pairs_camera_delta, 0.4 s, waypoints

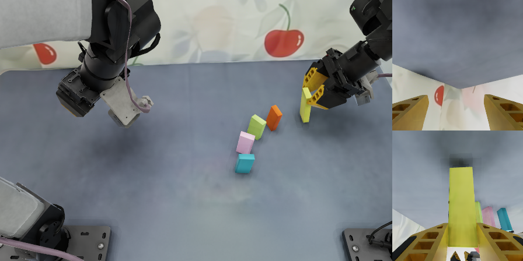R 244 -75 587, -52 49 70, 5 84 -55, 29. L -209 -74 545, -48 24 85, -52 70 -49, 61. Camera 537, 1 -56 -83

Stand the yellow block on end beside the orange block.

R: position x=-14 y=-1 z=-12 rotation rx=-0.7 ry=-8.0 rz=+8.7 grip=-29 | L: position x=-2 y=-2 z=+1 rotation rx=+0.5 ry=+0.2 rz=-0.4 grip=+1
